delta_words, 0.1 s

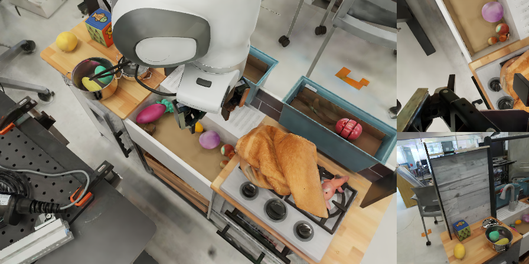R 22 533 286, -3 100 -3, 91 4 42, 72. Camera 766, 0 90 44, 100 0 0

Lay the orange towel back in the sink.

R right 83 near 39 cw 5 open 7
